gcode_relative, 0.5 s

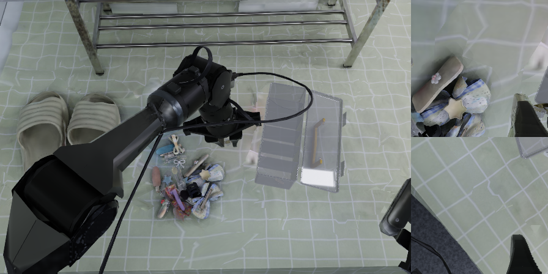R 153 -271 161, 39 12 -91, 78 -57 26, 31. L 336 2 103, 3 -22 -98, 2 -98 22, 20. Camera 9 49 761, 45 0 -89, -1 -100 0

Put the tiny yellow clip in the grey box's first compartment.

T1 G91 G1 X0.0 Y0.0 Z0.0 A0.0 B0.0 C0.0 S30.4
T2 G91 G1 X-27.3 Y-64.5 Z-3.2 A-2.4 B-1.0 C-8.5 S15.6
